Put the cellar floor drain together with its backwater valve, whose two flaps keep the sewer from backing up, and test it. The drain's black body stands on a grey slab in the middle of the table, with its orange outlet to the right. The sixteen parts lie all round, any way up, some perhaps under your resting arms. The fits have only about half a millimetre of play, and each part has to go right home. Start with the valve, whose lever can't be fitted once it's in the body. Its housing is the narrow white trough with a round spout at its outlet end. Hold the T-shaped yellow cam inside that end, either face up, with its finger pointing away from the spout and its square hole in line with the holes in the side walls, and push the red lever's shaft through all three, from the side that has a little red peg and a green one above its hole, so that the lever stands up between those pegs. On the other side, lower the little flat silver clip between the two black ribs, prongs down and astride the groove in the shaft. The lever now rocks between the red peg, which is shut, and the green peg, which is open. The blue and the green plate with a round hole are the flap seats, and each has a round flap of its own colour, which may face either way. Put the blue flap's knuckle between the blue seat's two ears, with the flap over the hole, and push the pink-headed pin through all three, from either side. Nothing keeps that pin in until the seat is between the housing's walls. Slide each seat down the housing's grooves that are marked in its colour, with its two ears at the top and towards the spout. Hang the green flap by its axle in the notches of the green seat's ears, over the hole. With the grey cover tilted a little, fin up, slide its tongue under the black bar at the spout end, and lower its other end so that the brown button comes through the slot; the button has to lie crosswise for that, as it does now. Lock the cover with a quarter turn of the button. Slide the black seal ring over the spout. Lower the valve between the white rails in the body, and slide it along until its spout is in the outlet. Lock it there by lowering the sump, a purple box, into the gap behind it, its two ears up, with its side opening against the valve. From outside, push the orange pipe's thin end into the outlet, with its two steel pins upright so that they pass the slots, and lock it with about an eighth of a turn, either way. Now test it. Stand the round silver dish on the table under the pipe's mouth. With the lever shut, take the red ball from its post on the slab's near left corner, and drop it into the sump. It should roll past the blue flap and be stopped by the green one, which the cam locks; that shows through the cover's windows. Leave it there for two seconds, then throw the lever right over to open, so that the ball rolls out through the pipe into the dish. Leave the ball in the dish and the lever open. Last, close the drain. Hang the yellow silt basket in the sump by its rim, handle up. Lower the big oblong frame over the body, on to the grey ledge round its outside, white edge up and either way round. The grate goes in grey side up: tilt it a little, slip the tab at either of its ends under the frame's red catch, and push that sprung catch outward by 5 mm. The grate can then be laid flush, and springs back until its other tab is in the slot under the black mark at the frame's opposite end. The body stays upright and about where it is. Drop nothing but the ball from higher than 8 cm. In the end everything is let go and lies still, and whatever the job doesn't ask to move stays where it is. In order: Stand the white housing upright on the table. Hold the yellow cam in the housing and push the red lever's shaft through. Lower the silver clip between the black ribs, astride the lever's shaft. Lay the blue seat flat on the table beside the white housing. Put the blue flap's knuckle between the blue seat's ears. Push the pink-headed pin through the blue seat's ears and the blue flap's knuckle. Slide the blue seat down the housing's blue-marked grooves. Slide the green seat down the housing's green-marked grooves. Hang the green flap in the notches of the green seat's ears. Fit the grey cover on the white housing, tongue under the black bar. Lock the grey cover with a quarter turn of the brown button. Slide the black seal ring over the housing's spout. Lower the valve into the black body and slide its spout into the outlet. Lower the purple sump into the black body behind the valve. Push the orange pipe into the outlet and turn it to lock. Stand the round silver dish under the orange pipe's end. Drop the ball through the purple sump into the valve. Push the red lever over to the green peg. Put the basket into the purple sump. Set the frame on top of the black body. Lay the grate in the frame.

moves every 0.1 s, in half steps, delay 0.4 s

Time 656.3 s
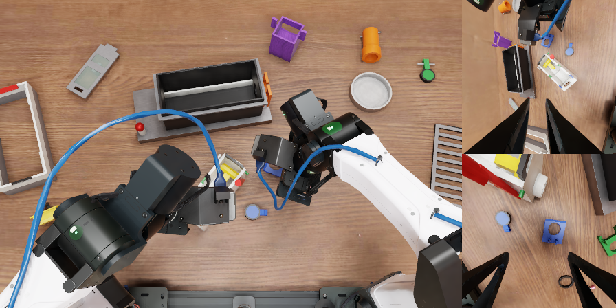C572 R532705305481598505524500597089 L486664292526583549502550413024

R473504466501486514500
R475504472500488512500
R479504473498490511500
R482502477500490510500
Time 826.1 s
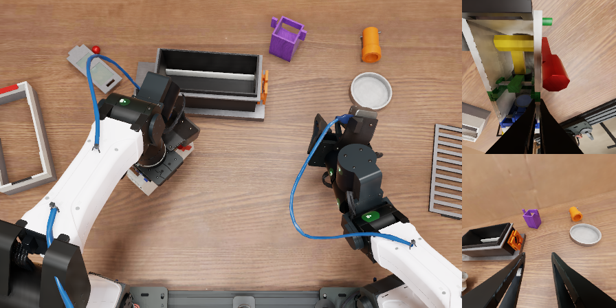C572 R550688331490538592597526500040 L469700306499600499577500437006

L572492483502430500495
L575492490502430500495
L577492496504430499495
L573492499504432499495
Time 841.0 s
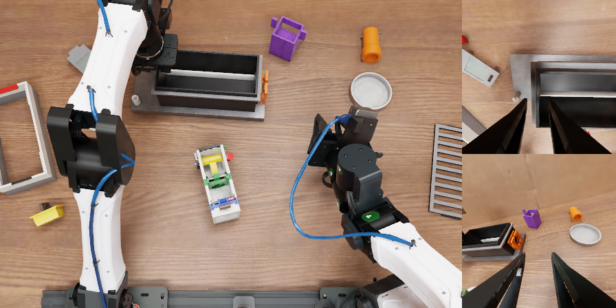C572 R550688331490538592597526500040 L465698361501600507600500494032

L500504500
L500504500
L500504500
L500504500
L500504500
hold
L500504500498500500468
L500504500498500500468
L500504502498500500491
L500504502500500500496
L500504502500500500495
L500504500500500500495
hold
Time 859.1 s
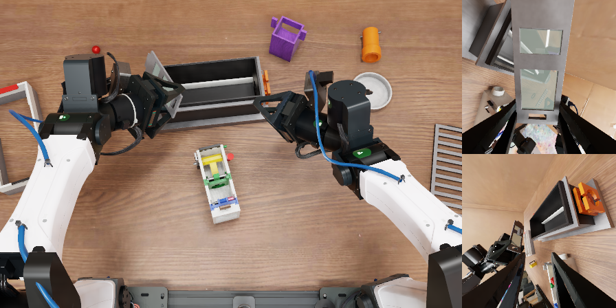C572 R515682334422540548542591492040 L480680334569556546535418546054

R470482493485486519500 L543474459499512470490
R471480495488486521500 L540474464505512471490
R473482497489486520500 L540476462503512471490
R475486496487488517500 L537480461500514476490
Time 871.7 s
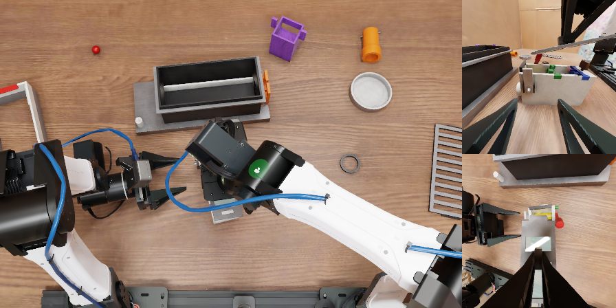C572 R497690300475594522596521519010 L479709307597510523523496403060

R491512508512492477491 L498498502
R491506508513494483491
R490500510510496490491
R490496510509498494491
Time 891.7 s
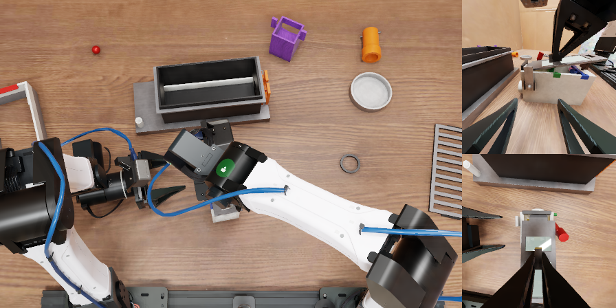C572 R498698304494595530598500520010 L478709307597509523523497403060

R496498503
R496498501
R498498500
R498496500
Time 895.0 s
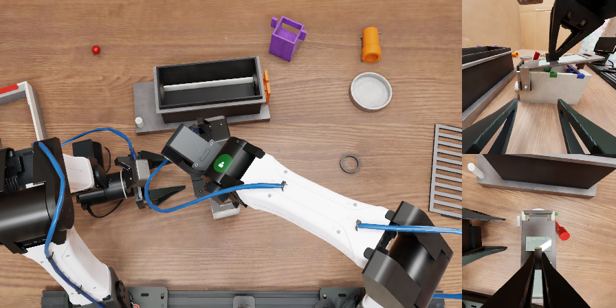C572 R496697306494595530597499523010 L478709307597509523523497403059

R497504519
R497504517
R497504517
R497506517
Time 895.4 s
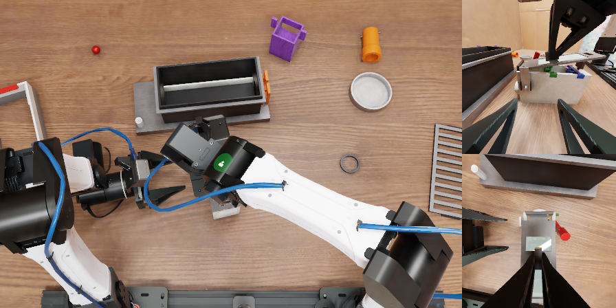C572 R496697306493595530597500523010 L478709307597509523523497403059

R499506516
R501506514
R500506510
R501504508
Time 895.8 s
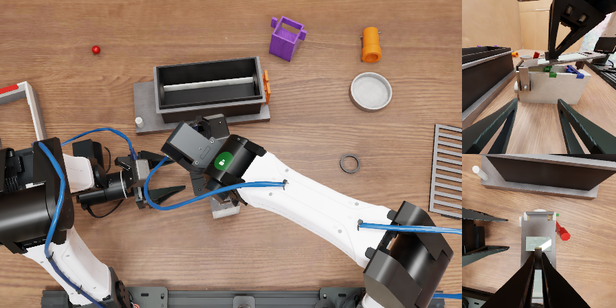C572 R496696306492595529597501523010 L478709307597509523523497403059

R501502506
R501500504
hold
hold
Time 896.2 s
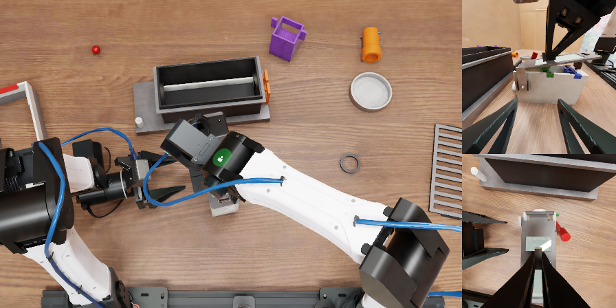C572 R496697307493595529597500523010 L478709307597509523523497403059

hold
hold
hold
R499500496
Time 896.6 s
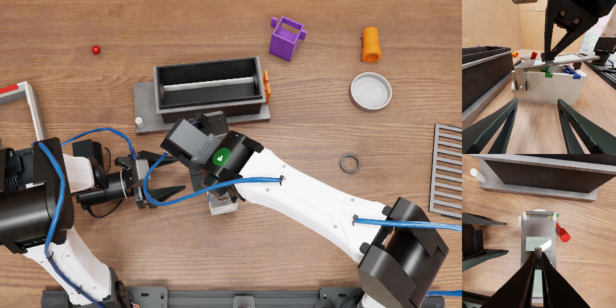C572 R496697308493595530597500523010 L478709307597509523523497403059

R499500494500502502491
R499498494
R501500492
R502500491
R502500491
R502500489
R502500489
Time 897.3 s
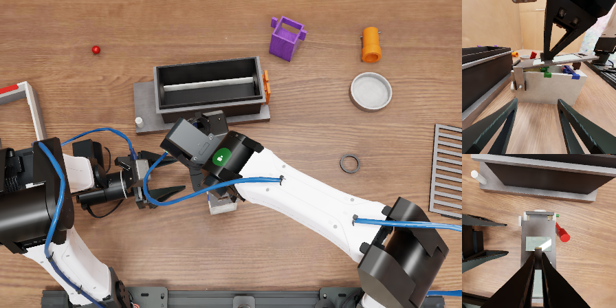C572 R496697308493595530597500523010 L478709307597509523523497403059

R502500489
R504500491
R505500493
R503498493
R501496494
R499496494
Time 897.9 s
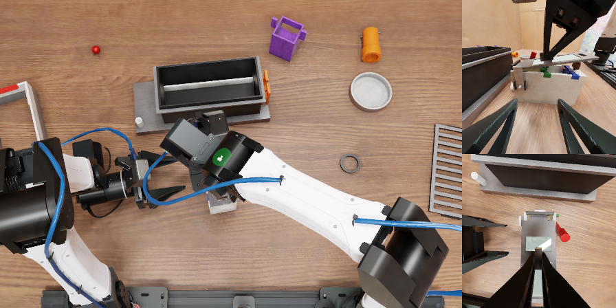C572 R496697309493595531598500521010 L478709307597509523523497403059

R499498494
R499500494
R499502496
R499502496
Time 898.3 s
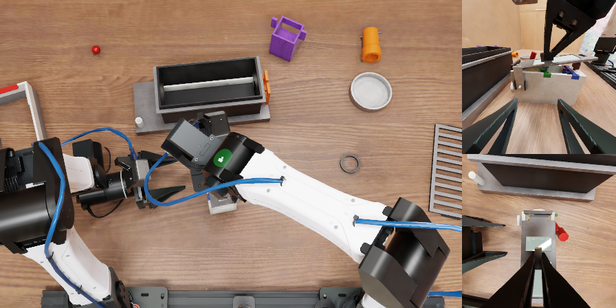C572 R496697308493595531598500521010 L478709307597509523523497403059

R499502496
R499502496
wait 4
R500500502
R499498504
R499498506
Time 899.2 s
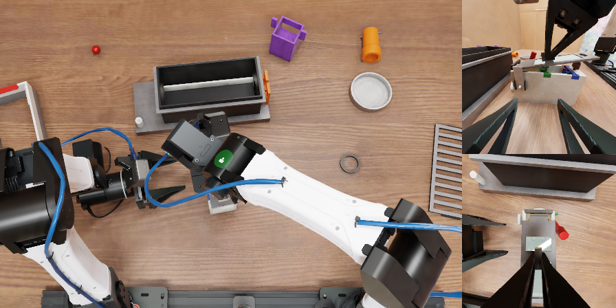C572 R496697308493595531598501521010 L478709307597509523523497403059

R499498508
R498498511
R498498513
R499498514
R497498515
R497498515
R494498513
R496498513
R494498513
R494498513
R494498513
R498502513
R501506508
R501506508
R501502506
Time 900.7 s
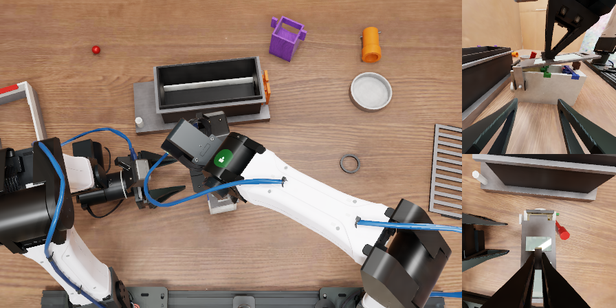C572 R496696308492595530598501522010 L478709307597509523523497403059

R501500504
R501498504
R501498504
R501498504
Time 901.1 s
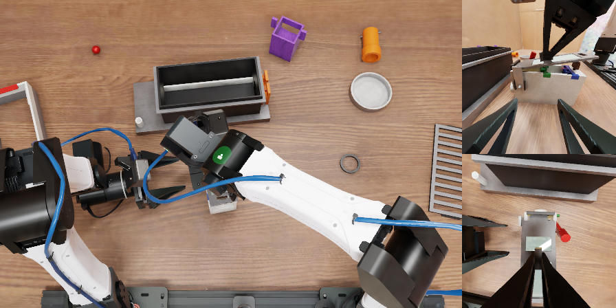C572 R495697309492595530597501522010 L478709307597509523523497403059

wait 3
R502498502
R504498501
R506500499
R508500499
R508500499
R506500497
R506500497
R506500497
R506500497
R505500495
R505500495
R505498495
R503498493
R501496494
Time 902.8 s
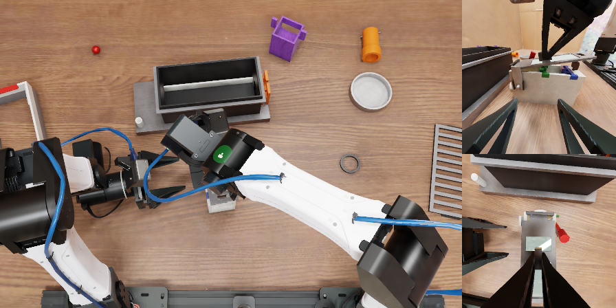C572 R496697309492595530598501522010 L478709307597509523523497403059

R499498496
R499500496
R499500496
R499500496
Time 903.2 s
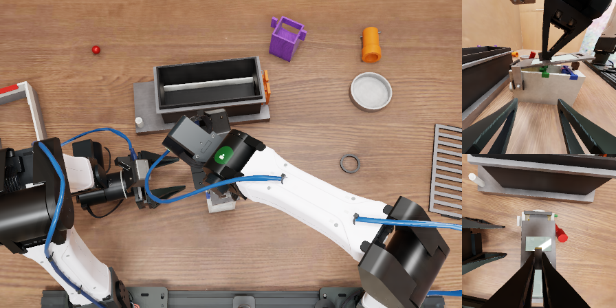C572 R496697309493595531598500521010 L478709307597509523523497403059

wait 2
R498500500
R498502502
R499502504
R499502506
R498502509
R498502511
R498502511
R498502509
R498502509
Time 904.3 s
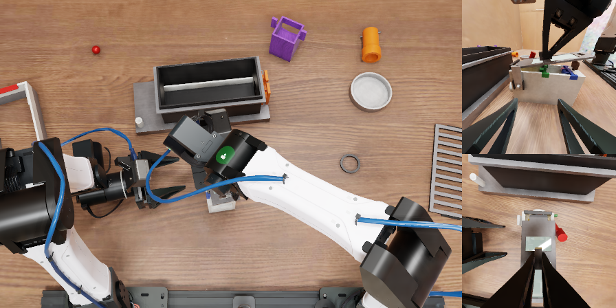C572 R496697309492595531598501522010 L478709307597509523523497403059

R498502509
R498502509
R498502509
R495502507
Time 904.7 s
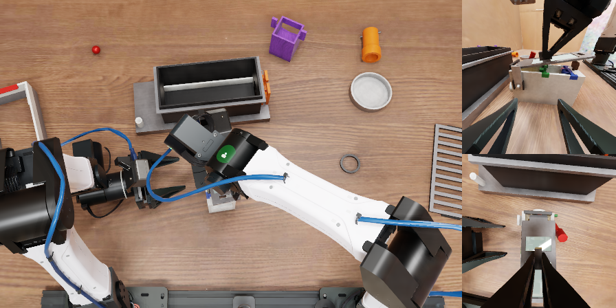C572 R496697309492595530597501522010 L478709307597509523523497403059

R495502507
R497500505
hold
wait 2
R499500504502502498491
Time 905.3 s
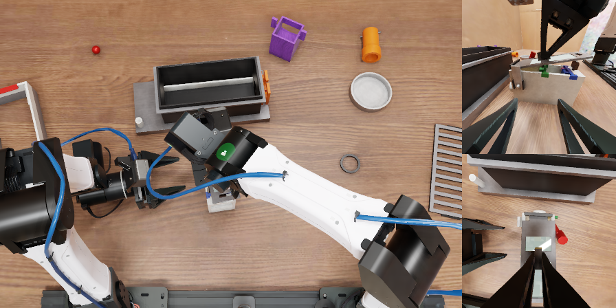C572 R496697310492595530598501522010 L478709307597509523523497403059

R499500506500504498491
R497500505500506498491
R496500501500506500491
R494500499500510502491
R493500497500512502491
R493500497502510500491
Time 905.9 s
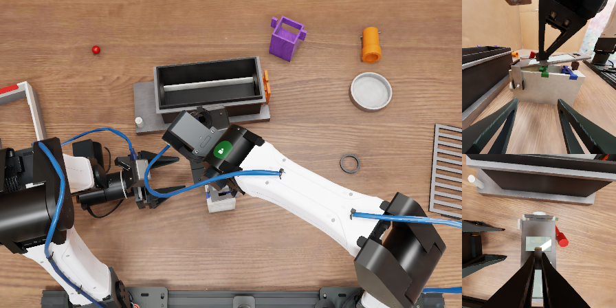C572 R496697311493595530598500522010 L478709307597509523523497403059

R495500497502506500491
hold
R499500496
R499500496
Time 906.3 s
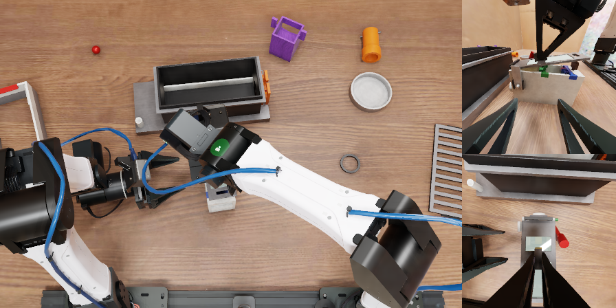C572 R495697312494595530598500518010 L478709307597509523523497403059

R499500494
R499500494
R499500496
R499500496
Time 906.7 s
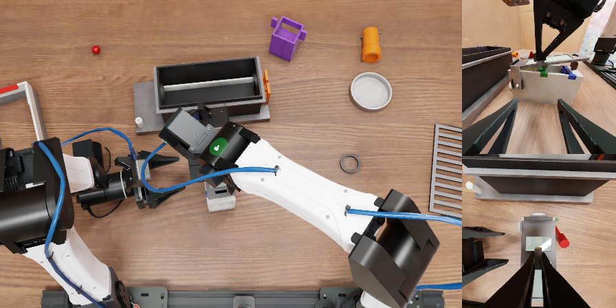C572 R495697312495595531599500516010 L478709307597509523523497403059

R499500496
R499500496
hold
hold
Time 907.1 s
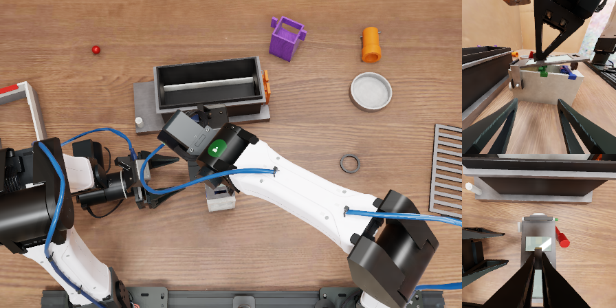C572 R495697312495595531599500515010 L478709307597509523523497403059

hold
R500504500504500501491
R500506502509500502491
R502508502513500502491
R506508499513502502491
R508506497509502502491
R508506499
R508508499
R508508499
R508508501
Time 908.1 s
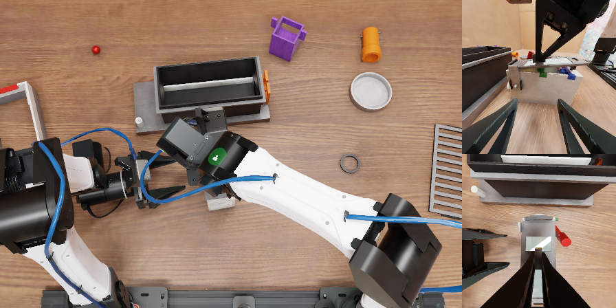C572 R494698312494593537599500516010 L478709307597509523523497403059

R508508499
R508508499
R506506497
R506506497
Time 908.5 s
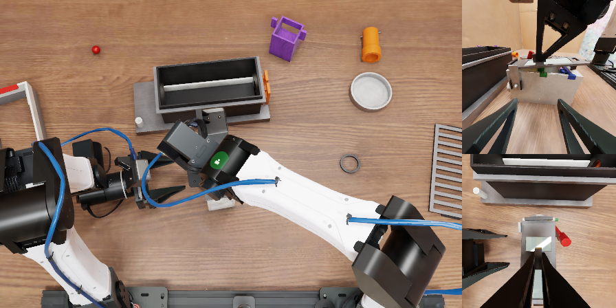C572 R494698312493592539599501516010 L478709307597509523523497403059

R506506497
R504506497
R503506495
R504504497
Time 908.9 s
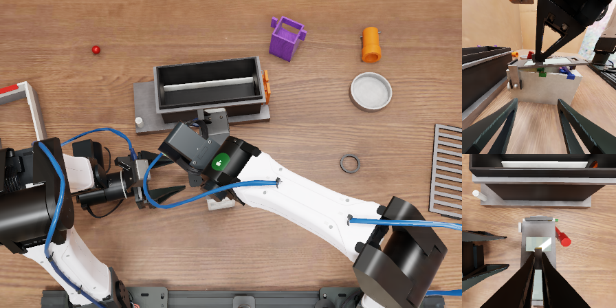C572 R495698312493591540599501514010 L478709307597509523523497403059

R504504497
R502504498
R502504498
R502504498
R502502500496498499491
R502500502
R501498504496496501491
R499494506494496501491
R499494504494496501491
R497494505
R497494505
R497494505
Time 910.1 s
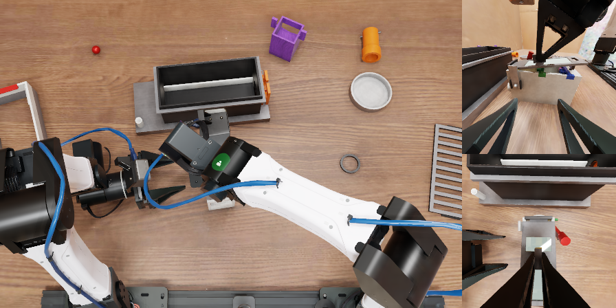C572 R495698312494592540599500515010 L478709307597509523523497403059

R497494507497502505491
R497494505497502505491
R495496505
R495496505
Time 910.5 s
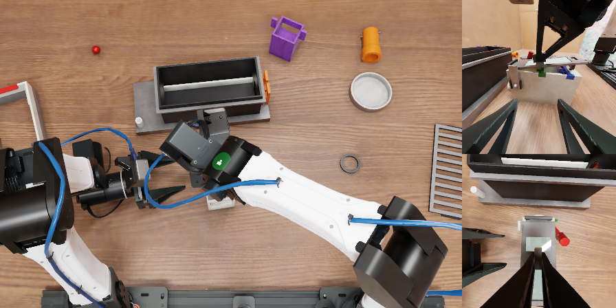C572 R495698312494592539599499517010 L478709307597509523523497403059

R495496505
R495498505
R494498503
R494498503
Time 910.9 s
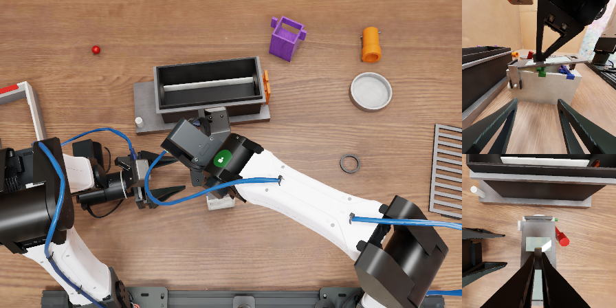C572 R495698312493592537599501517010 L478709307597509523523497403059

R496498503
hold
R496502503504502501491
R494502501508502501491
R496504501511502502491
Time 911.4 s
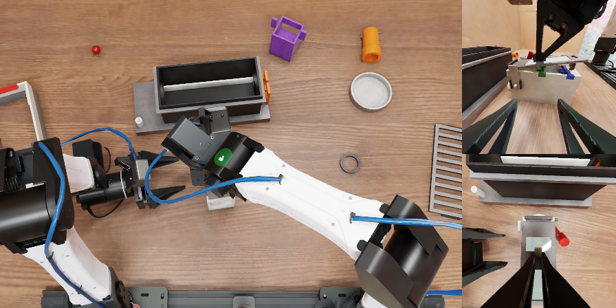C572 R495698312493593537599501517010 L478709307597509523523497403059

R498506500514502501491
R502506498512502500491
R505504493508500499491
R505502493
R505502493
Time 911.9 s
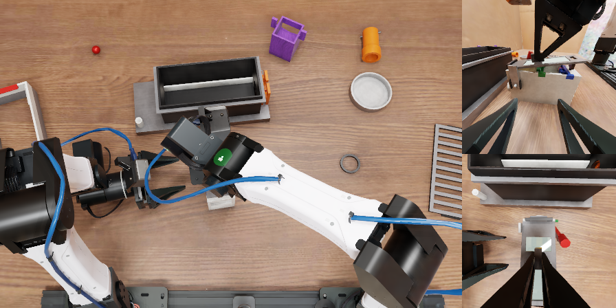C572 R495698313492592539599502516010 L478709307597509523523497403059

R505502493
R505502493
R505500493
R505500493
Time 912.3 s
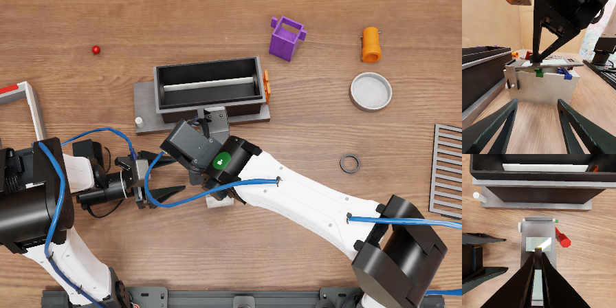C572 R494698314492591541599501515010 L478709307597509523523497403059

R505500493
R503500495
R501498496
hold
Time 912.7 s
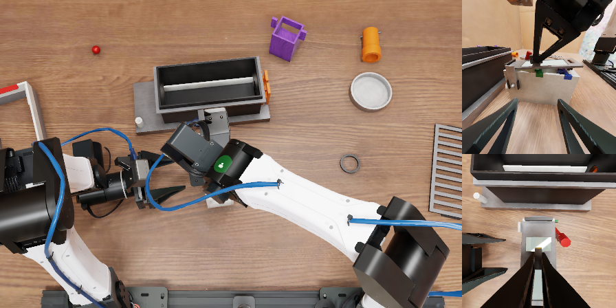C572 R495699314492590543599501516010 L478709307597509523523497403059

hold
R500502500504500501491
R498506502511500502491
R500510502516500501491
R500512502518500501491
R500508502512500500491
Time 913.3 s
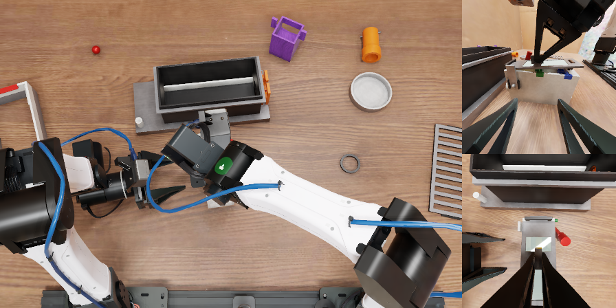C572 R495699313492590543599501516010 L478709307597509523523497403059

R500506502
hold
hold
hold
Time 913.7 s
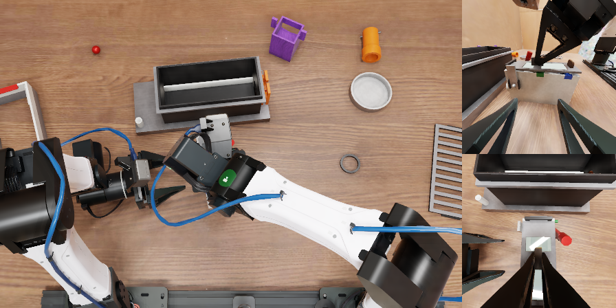C572 R495700313491586551599501516010 L478709307597509523523497403059

hold
hold
hold
R498502502500500500514
R500502502500500500505
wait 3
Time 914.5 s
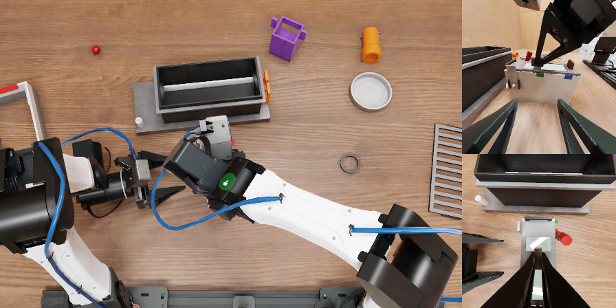C572 R495700313491585552599501516011 L478709307597509523523497403059

hold
hold
hold
R496500499
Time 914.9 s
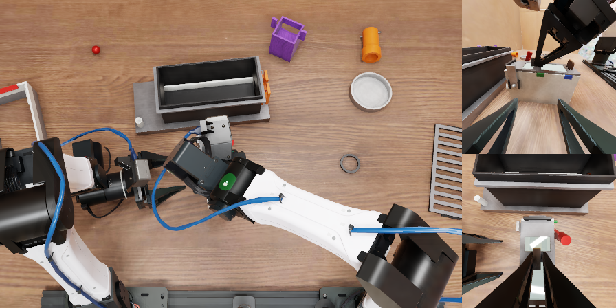C572 R495700313491585552599500516015 L478709307597509523523497403059

R496500499
hold
R494492499500500502515 L500500500500500500477
R491482498501498504515 L500500500500500500477
R491468496503498506508 L500500500500500500490
R491452494505498505500
R488428490505498507500 L504478499497500517500
R480404489508498513500 L506454497494502532500
R502416491513498514500 L508446497493502538500
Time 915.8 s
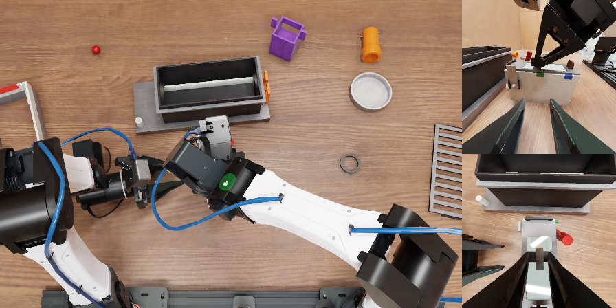C572 R495700313490585552599501516029 L478709307597509523523497403037

R535440490514496510500 L510460498492504536500
R567472486511496502500 L510476500490502536500
R561492489507496495500 L505482505495502529500
R567496502512490500500 L507476507498500531500
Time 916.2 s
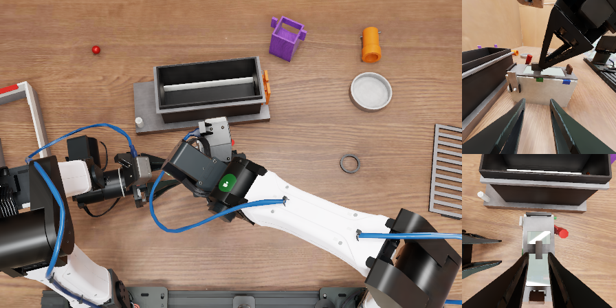C572 R495696311491586551598500518029 L478704307596517523524498403037

R573494511518482507500 L511474506498502533500
R587492510520478507500 L513470504498502535500
R585490507519476503500 L513470506499500537500
R584498503516474501500 L513474504497500537500
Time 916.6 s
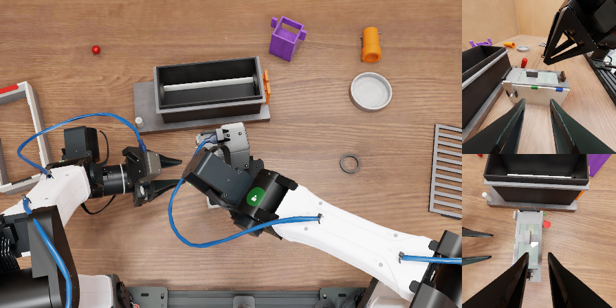C572 R503694307487584553598503520029 L480699305592532520523497403037

R582502503516474501500 L513474504497498537500
R582504501516474501500 L513478506499498537500
R577504498516474499500 L515478503499498539500
R575506496514474499500 L515478503499498539500
